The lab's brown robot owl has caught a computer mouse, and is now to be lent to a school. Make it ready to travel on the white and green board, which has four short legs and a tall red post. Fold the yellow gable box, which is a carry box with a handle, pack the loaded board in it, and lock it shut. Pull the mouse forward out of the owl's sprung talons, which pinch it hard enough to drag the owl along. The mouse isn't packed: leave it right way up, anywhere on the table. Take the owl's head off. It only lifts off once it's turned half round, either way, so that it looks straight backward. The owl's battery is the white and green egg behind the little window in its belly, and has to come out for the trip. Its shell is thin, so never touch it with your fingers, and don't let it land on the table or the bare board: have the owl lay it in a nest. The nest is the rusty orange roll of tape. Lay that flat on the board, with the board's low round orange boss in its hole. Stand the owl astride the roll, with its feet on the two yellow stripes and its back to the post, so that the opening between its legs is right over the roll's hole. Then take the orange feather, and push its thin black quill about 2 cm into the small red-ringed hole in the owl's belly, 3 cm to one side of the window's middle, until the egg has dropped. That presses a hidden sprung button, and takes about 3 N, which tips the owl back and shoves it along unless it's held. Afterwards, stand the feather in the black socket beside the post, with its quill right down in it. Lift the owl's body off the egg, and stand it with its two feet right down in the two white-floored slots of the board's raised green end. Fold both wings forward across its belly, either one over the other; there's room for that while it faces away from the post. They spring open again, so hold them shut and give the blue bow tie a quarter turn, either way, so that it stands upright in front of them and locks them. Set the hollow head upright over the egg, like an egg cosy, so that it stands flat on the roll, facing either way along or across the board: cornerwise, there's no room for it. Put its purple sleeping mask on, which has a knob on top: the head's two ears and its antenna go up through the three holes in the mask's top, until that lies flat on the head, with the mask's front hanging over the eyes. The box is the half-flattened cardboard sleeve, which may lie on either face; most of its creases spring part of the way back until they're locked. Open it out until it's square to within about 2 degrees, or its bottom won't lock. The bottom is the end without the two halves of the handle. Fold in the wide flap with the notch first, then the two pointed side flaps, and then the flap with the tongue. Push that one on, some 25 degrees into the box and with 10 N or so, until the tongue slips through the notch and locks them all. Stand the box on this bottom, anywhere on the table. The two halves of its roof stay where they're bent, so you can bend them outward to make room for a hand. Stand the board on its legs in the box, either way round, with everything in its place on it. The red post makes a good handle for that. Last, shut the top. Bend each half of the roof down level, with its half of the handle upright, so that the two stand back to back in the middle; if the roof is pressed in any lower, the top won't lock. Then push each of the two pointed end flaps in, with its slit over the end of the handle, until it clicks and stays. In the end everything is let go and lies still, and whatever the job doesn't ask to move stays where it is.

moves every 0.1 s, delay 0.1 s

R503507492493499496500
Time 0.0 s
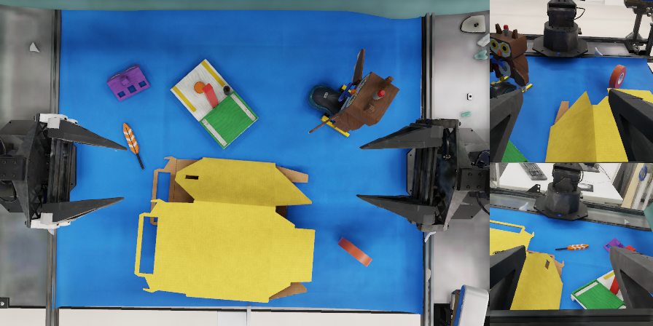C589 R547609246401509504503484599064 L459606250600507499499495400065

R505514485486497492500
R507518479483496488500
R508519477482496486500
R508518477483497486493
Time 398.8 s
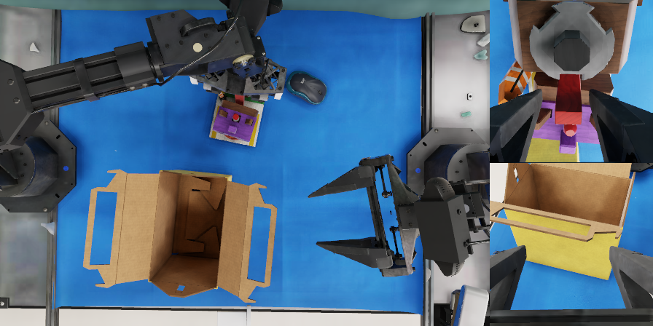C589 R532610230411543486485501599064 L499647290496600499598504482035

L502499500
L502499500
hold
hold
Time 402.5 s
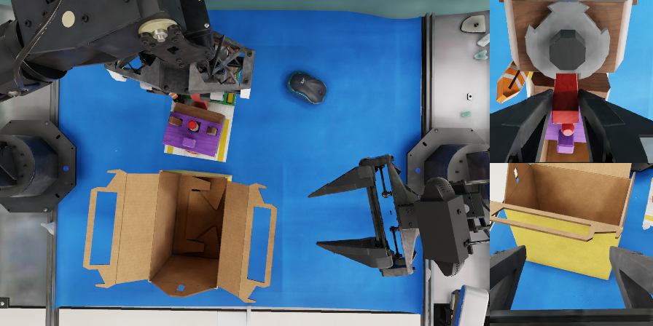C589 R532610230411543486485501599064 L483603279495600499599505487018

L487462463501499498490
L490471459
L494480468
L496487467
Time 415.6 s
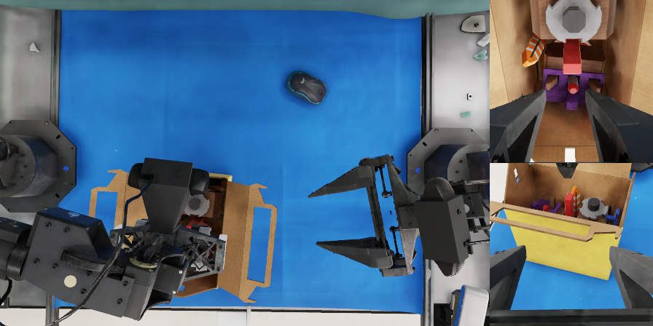C589 R532610230411543486485501599064 L476626226497600501599503489029

L502493500
L502493500
L502493500
L501493500
L502494500
L502494500
L501494500
L502494500
L501494500
L501493500
L502494500
L502494500
R499507498497501505489 L491484501499500495514
R499514494493502509489 L480474502499500491514
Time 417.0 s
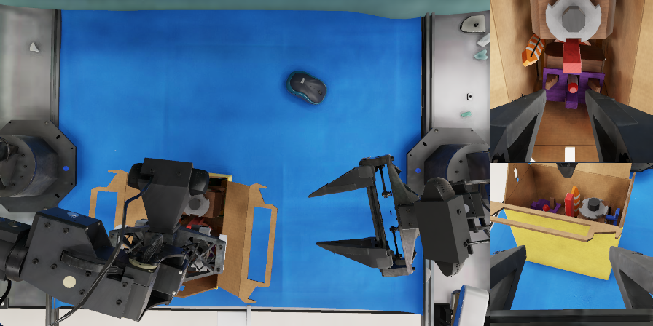C589 R532611230410542486485501599062 L475626226498600500599503489032

R499519493492502511494 L473470501499500489508
R500522491492503512486 L470470500499500489514
R500524491492503513486 L469471500499500489514
R500525491493504512491 L471473501499500490509
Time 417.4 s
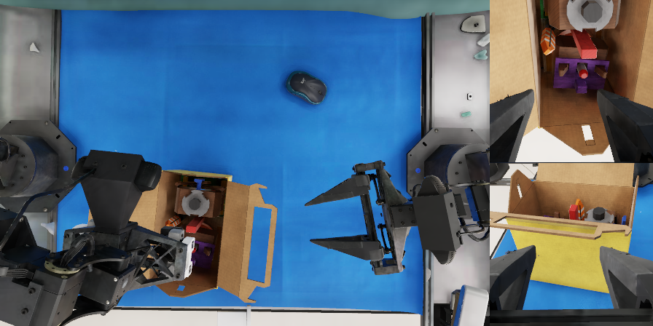C589 R531616228405528486488508599045 L467616227510600499599490490051

R500528490495505514481 L469476501499501488510
R501533489497506515482 L466481501499501486509
R502529491499505514490 L470486500499501488505
R502530491503506515485 L469496501499501486500
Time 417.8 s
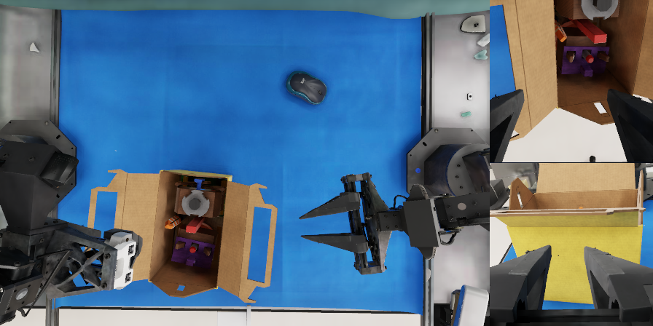C589 R530626224401510491492513599024 L455607228525597497596475490063

R501532491506507517486 L467504502499500483500
R503522492506504512493 L477505500500501488500
R497515494506503511491 L480512500500502489500
R487513497506504511492 L481520502500500488500
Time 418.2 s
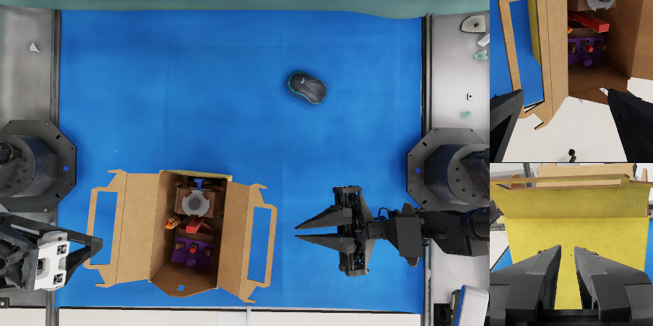C589 R529636220400494497497506600005 L445607229542591495590458491064

R475505497504503508500 L488528499500501491500
R467497499502501504500 L500532497501502496500
R476495503 L505524499
R478496504 L507523499
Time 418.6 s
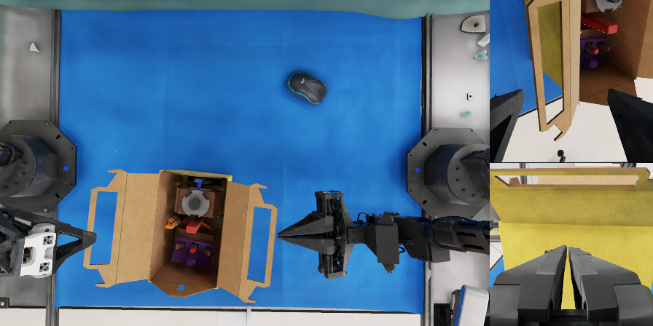C589 R520639218401486499499502600000 L441615229551586493585448491064

R478495502 L507523500
R477495502 L508524500
R484496503 L506518500
R487496503 L504512499
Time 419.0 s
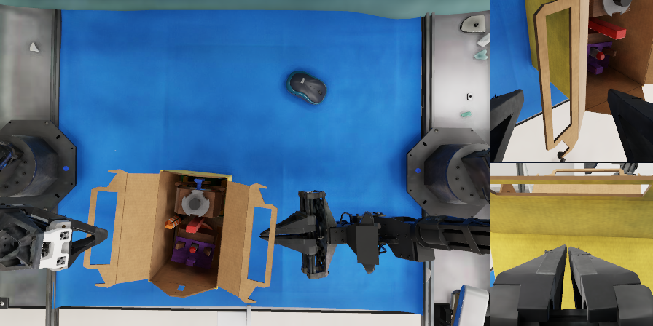C589 R513638218401486499499502600000 L442621229552585493585448491064

R488495502 L503508500
R488495503 L503506500
R490496503 L503506500
R491496504 L503506500
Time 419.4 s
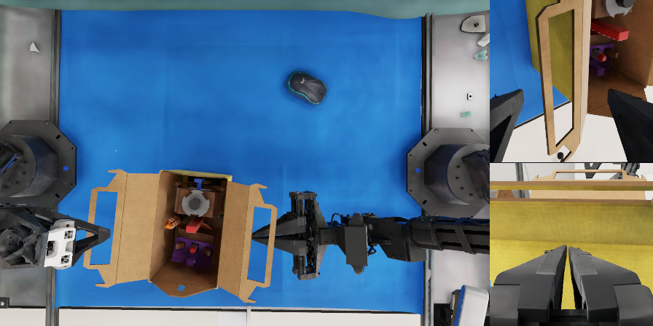C589 R509637218401487499499502600000 L442622229552585493585448491064

R491495503 L503506500
R491496503 L503506500
R492494504 L503506500
R495495504 L503506499
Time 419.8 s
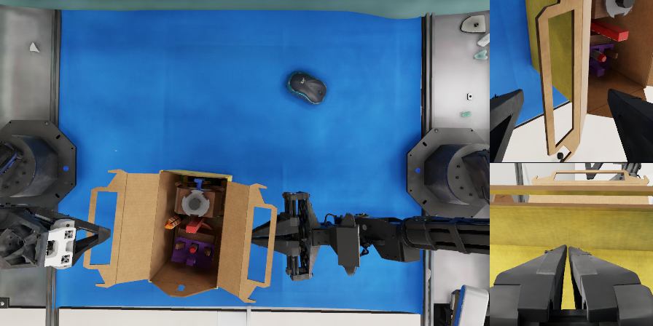C589 R506637218401487499499502600000 L442622229552585493585448491064

R498496503 L503505499
R499497503 L502505499
R499496503 L501504500
R500496503 L501504500
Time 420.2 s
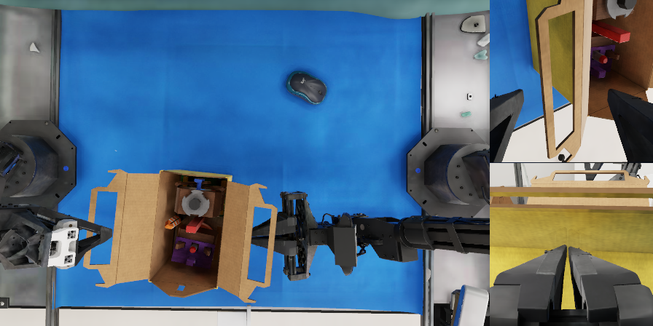C589 R505637218401487499499502600000 L443622229551586494585448491064

R500495503 L501503499
R500496503 L501503500
R500495503 L502503500
R500496503 L502503499
R500496503 L501503500
R500495503 L502503499
R500495503 L502503499
R500496503 L501503499
R500495503 L510506499
R500496503 L519509499
R500495503 L526507498
R500496504 L527502497
R500495503 L528495496
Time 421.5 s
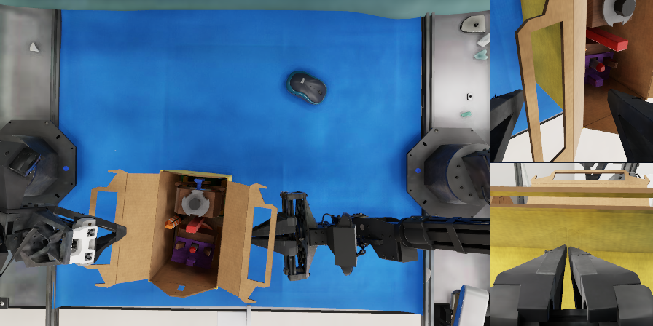C589 R505637218401487499499502600000 L448625229550586495586450491064

R500495503 L527492496
R500495503 L527491495
R500495503 L527491495
R500495503 L527490496
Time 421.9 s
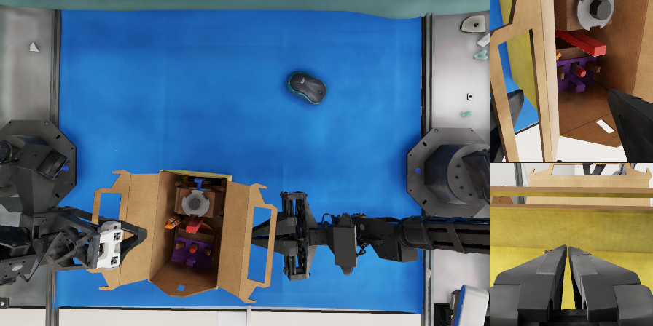C589 R505637218401487499499502600000 L456624228550587495586450491064

R500496504 L528490496
R496493502 L528491496
R492490500 L528493496
R490487500499500499500 L528497496
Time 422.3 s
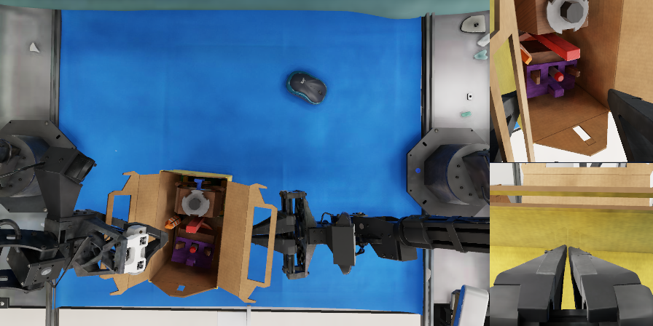C589 R504637218401488499499501600000 L465622227549587495587451491064

R489486500499500496500 L528500496
R489485501500501493500 L526504496
R489486501500501490500 L525506496
R488487501500500488500 L517503497
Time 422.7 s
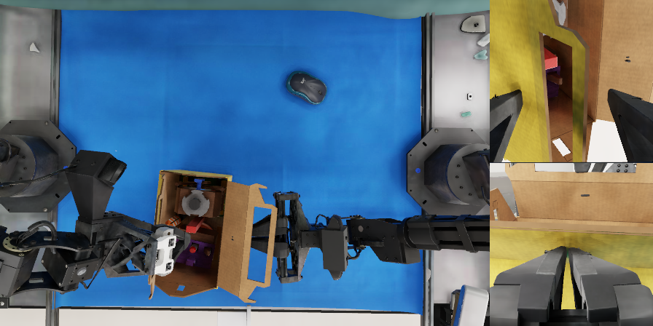C589 R501635218400495499499501600000 L473625226549587495587451491064

R487488502499500487500 L510499498
R487489503499501489500 L498482499
R488491503499501491500 L489469500500500499500
R491492502499501494500 L487464500
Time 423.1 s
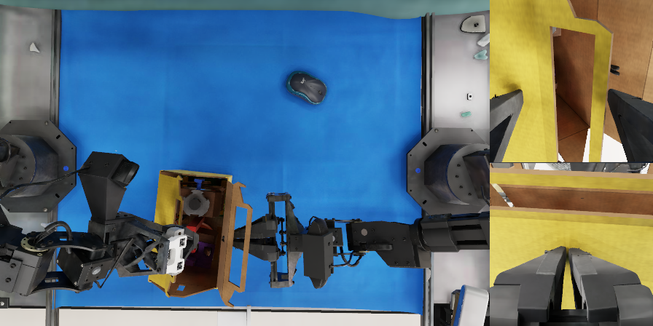C589 R497633218401512499499500600000 L474624226548587496587452491064

R489493502499501494500 L493468498500501507500
R487493502499501493500 L498474496501502515500
R486494503499501492500 L504480497501501520500
R486495502499501492500 L507484498501500520500
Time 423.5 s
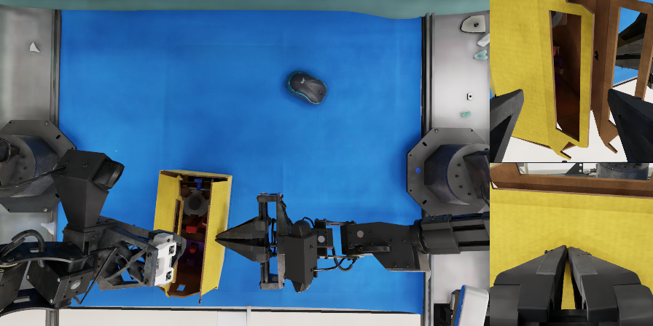C589 R494633218402522500500500600000 L471615226538593496592462490064

R490494503499501496500 L509486499502500520500
R494493502 L508487498502501521500
R508491503 L508487498501501520500
R518489502 L507488499501500517500
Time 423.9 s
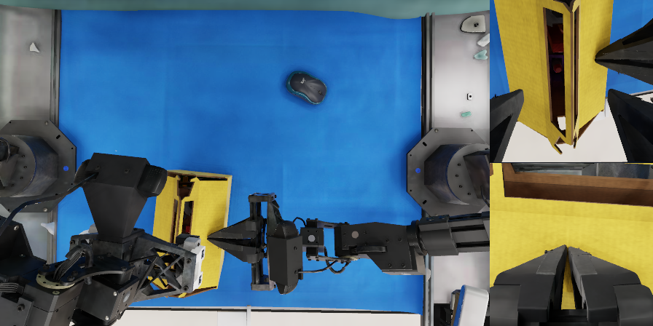C589 R492633218404528500500500600000 L474612226512599499599488490064

R524489502 L505489498500500513500
R518490499 L503491498500500508500
R516492497 L501493499
R515493496 L500494499
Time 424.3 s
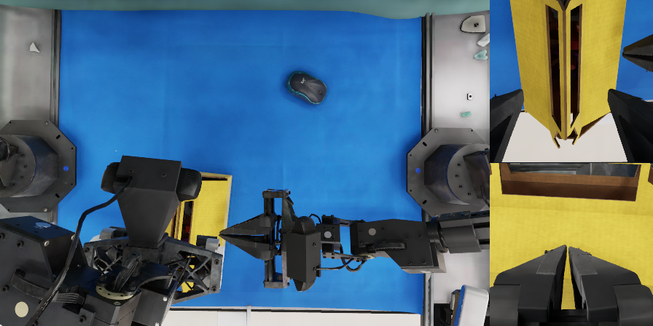C589 R497631220404528501502501600000 L476610226496600501599504490064

R515493497 L500494500
R513495496 L500494499
R512495496 L500493500
R511496497 L501494500
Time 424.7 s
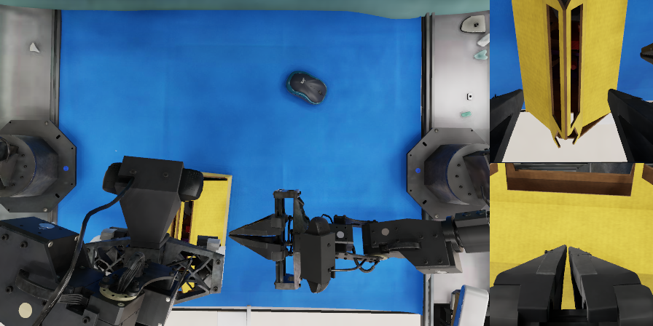C589 R501629220404527501502501600000 L476610226496600501599504490064

R511495496 L500494500
R511496496 L500495499
R508496496 L500495499
R506498496 L500494500
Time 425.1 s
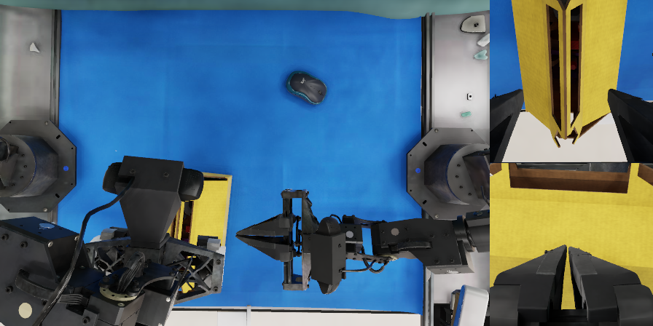C589 R504628220404527501502501600000 L476610226496600501599504490064

R503499496 L500495499
R503499496 L500495499
R502499496 L500495500
R503499496 L500494499
R502499496 L500494500
R503499496 L500495499
R503499495 L500495499
R502498495 L500495499
R502498496 L500495500
R502498496 L500494499
R502498497 L500495500
R502499496 L500495500
R502498496 L499496500
R502498496 L499496500
R502498496 L500496500
R502498496 L500510500
R502499496 L500525500
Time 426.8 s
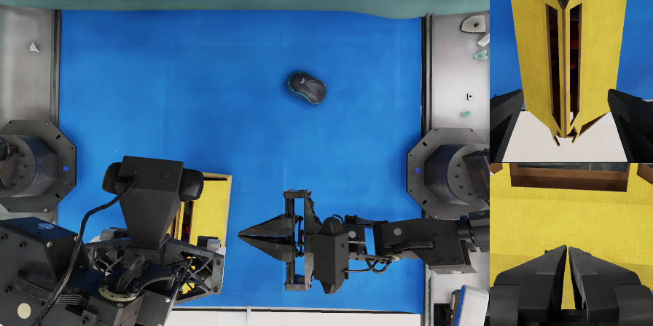C589 R505628220404527502502501600000 L476610226496600501599504490064

R502498496 L499535500
R502498496 L498535501
R502499496 L497521501
R502498496 L497513501
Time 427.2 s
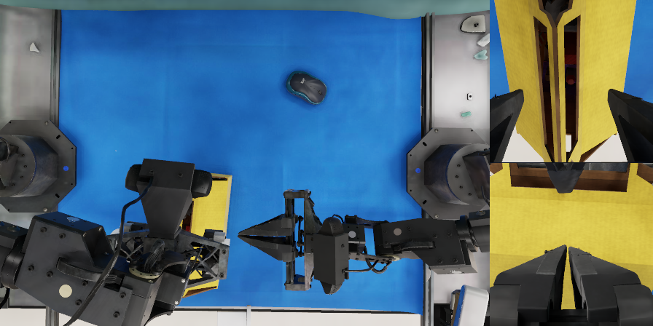C589 R505628220404527502502501600000 L477622225496600501599505490064

R502498496 L497509501
R502498496 L498509501
R502498496 L498509501
R502498496 L498508501499500499492
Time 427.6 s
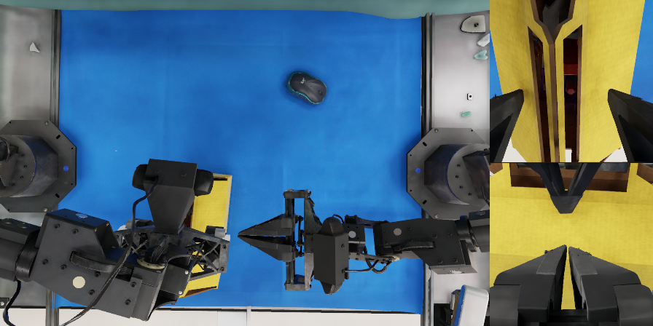C589 R505628220404527501502501600000 L477627225496600501599504490064

R502499497 L497508501499500499492
R502500498 L497509500500500499483
L498509501500500499487
L498508501500500499486
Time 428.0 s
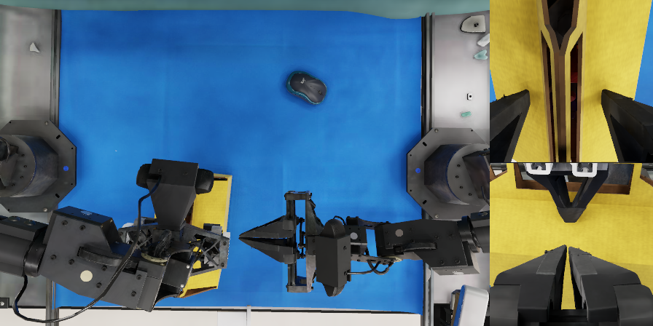C589 R505628220404527501501501600000 L476631225496600500599504490049

L497508500500500500492
L497507501500500500495
L497507501
L498507501
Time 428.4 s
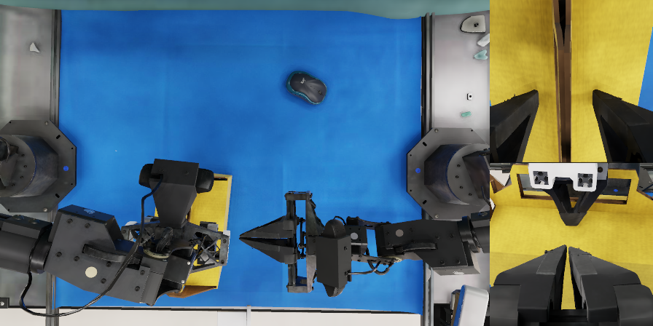C589 R505628220404527501501501600000 L476634226497600500599503490039

L498508501
L498505501
L497503501
L497502500
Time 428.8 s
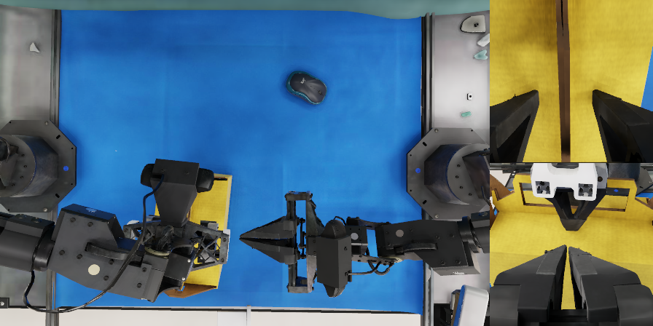C589 R505628219404527501501501600000 L477636225498600500599502490039

L498502501
L498501501
L498501501
L498501501
L498501500
L498501500
L498501500
L498501501
L498501500
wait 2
L498501501
L498501501
